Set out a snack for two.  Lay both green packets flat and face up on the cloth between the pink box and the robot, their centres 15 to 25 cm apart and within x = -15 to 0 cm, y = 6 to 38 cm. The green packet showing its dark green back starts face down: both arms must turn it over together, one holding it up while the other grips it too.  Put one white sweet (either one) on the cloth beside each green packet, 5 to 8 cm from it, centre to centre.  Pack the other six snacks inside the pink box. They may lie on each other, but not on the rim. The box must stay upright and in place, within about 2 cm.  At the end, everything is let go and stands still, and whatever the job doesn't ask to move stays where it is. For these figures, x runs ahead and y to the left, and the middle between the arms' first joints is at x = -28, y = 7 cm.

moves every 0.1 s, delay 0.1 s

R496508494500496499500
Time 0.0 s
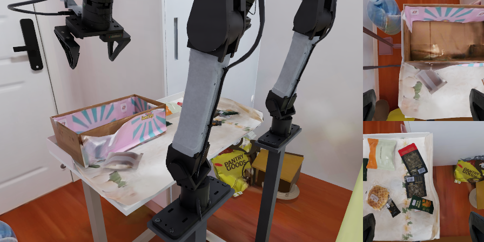C524 R541525497464588532568502573098 L447527399468589534568497573098

R491516489500491498500
R483530478500482496500
R477537469501475495500
R474545462501470494500
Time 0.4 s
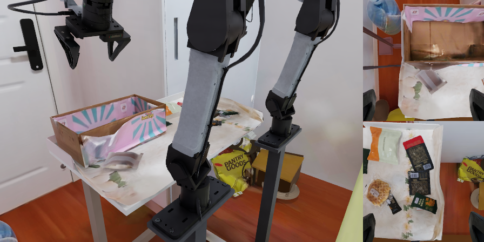C524 R537534493464590525560502580098 L447527399468589534568497573098

R472548460501467494500
R472550459500466493500
R472550459500466494500
R471553461500467494500
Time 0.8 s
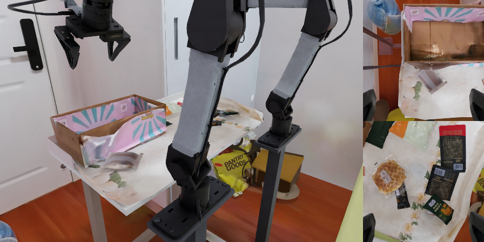C524 R527552480466593511529500596098 L447527399468589534568497573098

R471559461499468493500
R477556467498470493500
R482551473498471493500
R487538482498475495500
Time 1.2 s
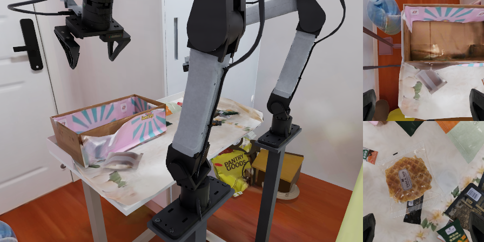C524 R518572469472596500497500600098 L447527399468589534568497573098

R490531486498478496500
R493522491499485499500
R494518492499490501500
R496510493498494501500
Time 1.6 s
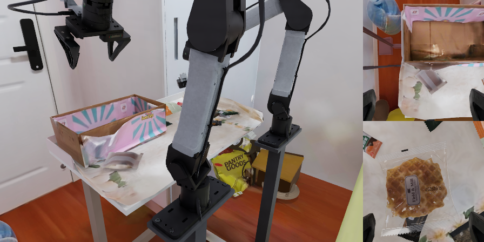C524 R515582466477597494479501598098 L447527399468589534568497573098

R497505493498496501500
R496501494498497501500
R496500495498497501500
R497500495498497501500
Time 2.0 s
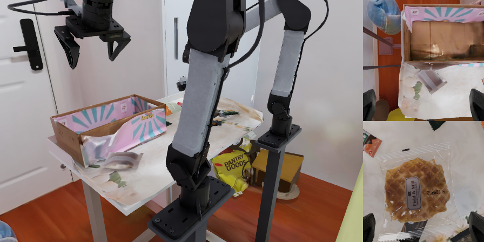C524 R515584466478597494477501597098 L447527399468589534568497573098

R496500495498497501500
R496499495498498502500
R496499495498498502500
R496499495498498501500
R497499495
R496499495
R496499495
R496499495
R496499495
R496499496
R497499496
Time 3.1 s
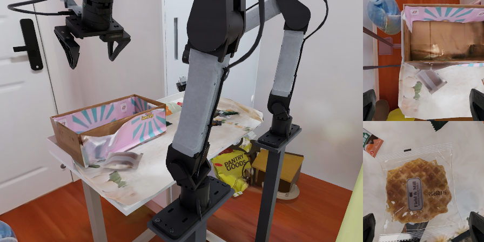C524 R515585465478597493476502597098 L447527399468589534568497573098

R497498498
R497498498
R497498499
R497498499
R497498499
R497498499
R497498499
R498498499
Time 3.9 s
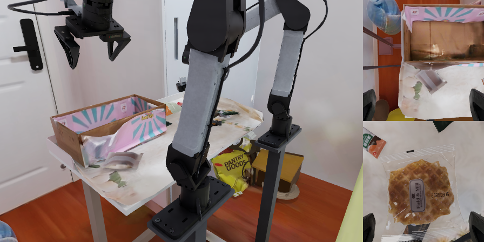C524 R515585465478597492475503597098 L447527399468589534568497573098

R498498500
R498498501
R498501501
R497504501
R497507501
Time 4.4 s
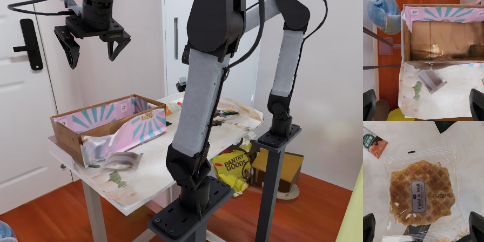C524 R514585464477597491475503597098 L447527399468589534568497573098

R499509500
R501511499
R503511498
R503511498
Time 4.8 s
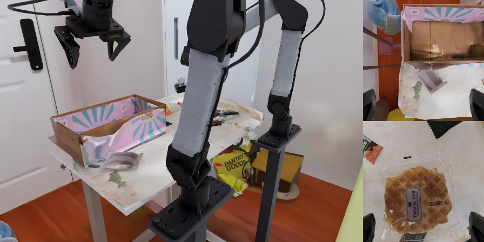C524 R513587465476597492475502597098 L447527399468589534568497573098

R503511498
R503512498
R503513498
R503513498
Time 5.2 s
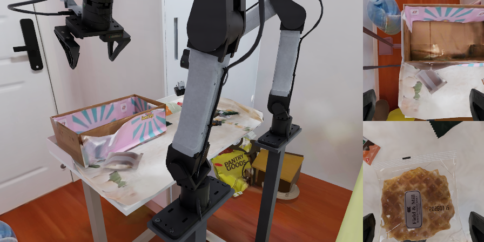C524 R512589465476597492474502597098 L447527399468589534568497573098

R503511498
R503511498
R503511498
R503513498
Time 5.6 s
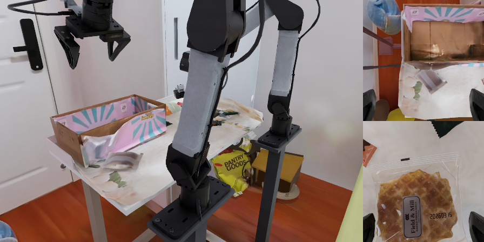C524 R512592465476597492474502596098 L447527399468589534568497573098

R503513498
R503513498
R504510498
R504510498
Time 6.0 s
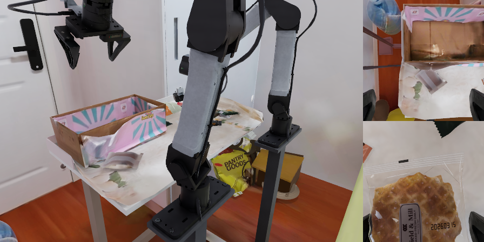C524 R511594465476597492473502596098 L447527399468589534568497573098

R503511499
R503513498
R504513498
R504513498
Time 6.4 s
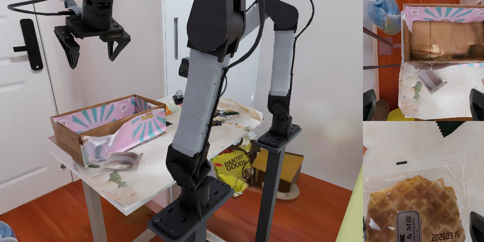C524 R511597464476597492473502596098 L447527399468589534568497573098

R504511499
R504511498
R503511498
R504513498
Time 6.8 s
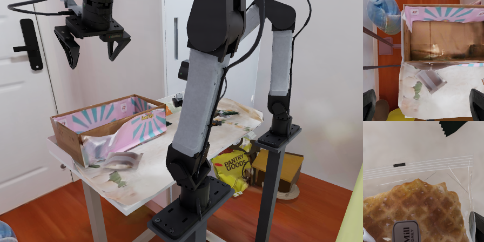C524 R510599464475597492473501596098 L447527399468589534568497573098

R505516498500502498500
R500500500500500500500
R500500500500500500500
hold
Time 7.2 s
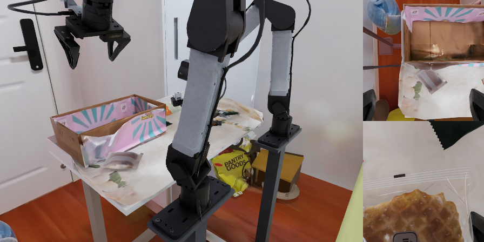C524 R508599464472595491472501596098 L447527399468589534568497573098

R501500501
R501499501
R501498501
R501498501
R501498501501501500495
R501498501501501500495
R501498501501500499491
R502498501501501499491
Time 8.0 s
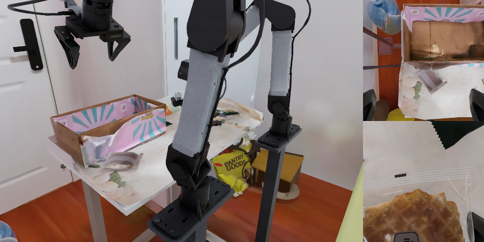C524 R508599464472595491472501596092 L447527399468589534568497573098

R501498502501501500491
R501498502501501500491
R501498502501501500492
R501498502501501500494
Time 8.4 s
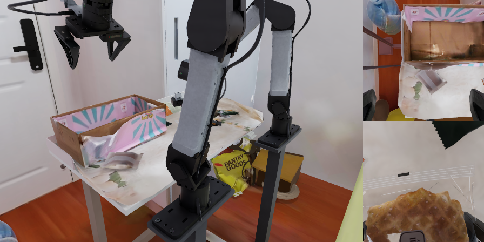C524 R508599464472596491472501596083 L447527399468589534568497573098

R501498502501501500495
R501498501501501500495
R503487502501501500506
R505475503
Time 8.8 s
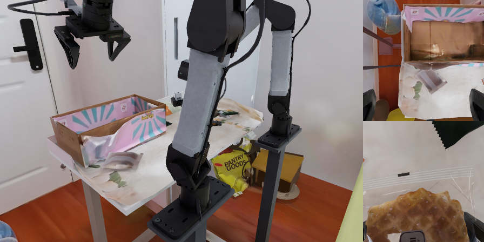C524 R509599464472596490472502596083 L447527399468589534568497573098

R504451505501506502500
R497429509502511507500
R482416507503519511500
R472416503502526511500
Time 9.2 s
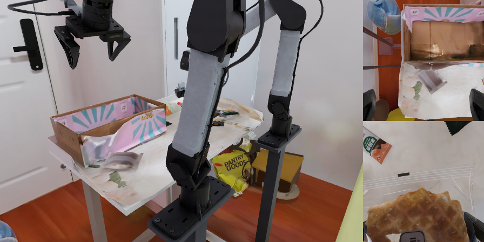C524 R513586462477597489476505597083 L447527399468589534568497573098

R454434494500529510500
R442451485499530508500
R433470480498531505500
R430484479497531503500
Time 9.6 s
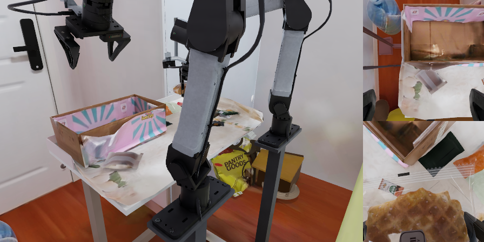C524 R497565458465594496497503600083 L447527399468589534568497573098

R429488480498531503500
R429486482499531504500
R434484485499529505500
R439485487499527505500
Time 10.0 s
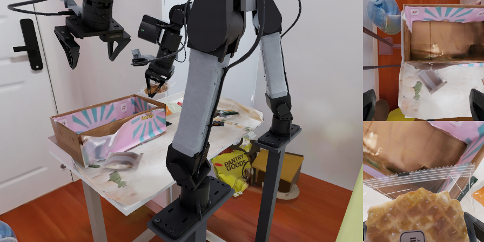C524 R473562448464593502520506598083 L447527399468589534568497573098

R448487490500523505500
R452489492500521505500
R456493492500520507500
R456497493500520509500
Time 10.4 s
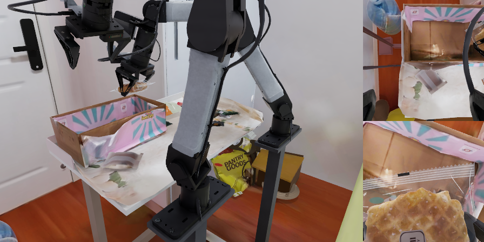C524 R456559443463593507539508592083 L447527399468589534568497573098

R459510492500522511500
R459522492499524513500
R469537496499524508500
R481549501499524501500
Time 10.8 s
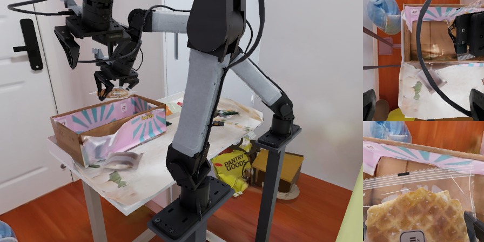C524 R441563438454588513553515584083 L447527399468589534568497573098

R492557507500520496500
R495558508501516495500
R498548508502511497500
R500543507503507499500
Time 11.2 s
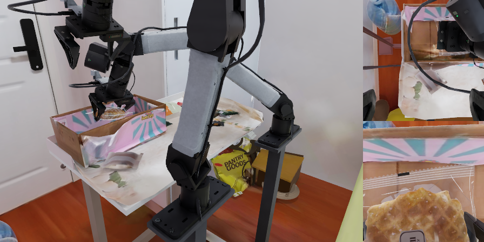C524 R438580438460590517566515574083 L447527399468589534568497573098

R502536507503505499500
R504527506503504498500
R501511505503503500500
R500505505503503501500
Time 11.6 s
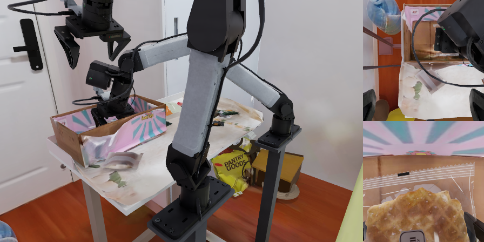C524 R439591438462591519568514572083 L447527399468589534568497573098

R501505505503503500500
R500503505503503500500
R500502505503503501500
R500501505503502501500
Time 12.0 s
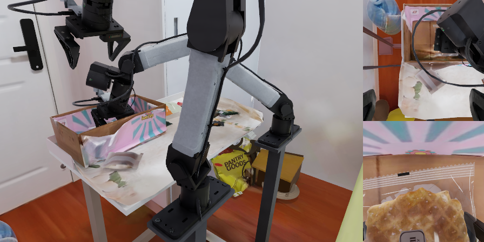C524 R439592438462591519569514571083 L447527399468589534568497573098

R500502505503502500500
R500501505503502500500
R499500505503502501500
R499500505503502501500
R499500505503502501500
R499500505503502501500
R499500505503502501500
R500500505503502501500
R499500505503502501500
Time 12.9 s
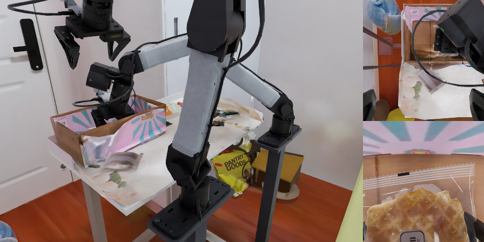C524 R439592438462591519569514571083 L447527399468589534568497573098

R500501505502502500500
R500500504
R500500504
R500500504
R500500504
R500500504
R500500504
R500500504
R500500503
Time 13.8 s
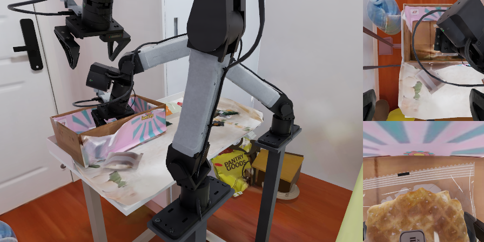C524 R439592439462590520569513571083 L447527399468589534568497573098

R500500503
hold
R500501501501501500515
R499500501501500500515
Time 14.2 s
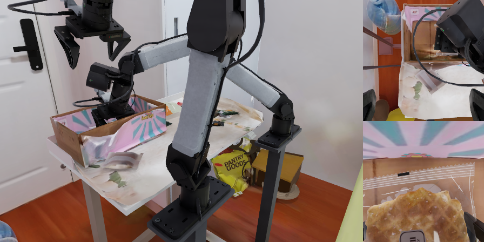C524 R439592439462590521570513571086 L447527399468589534568497573098

R500501500500500500508
R499501500
hold
hold
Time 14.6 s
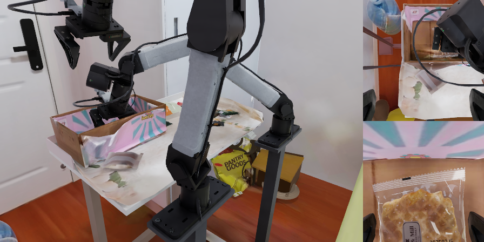C524 R439592439462590522570512570097 L447527399468589534568497573098

R500490500 L502506500500498500488
R501479501 L505512501500496500488
R504456504 L511526502500491501494
R506439507500500503500 L517534501501487502500
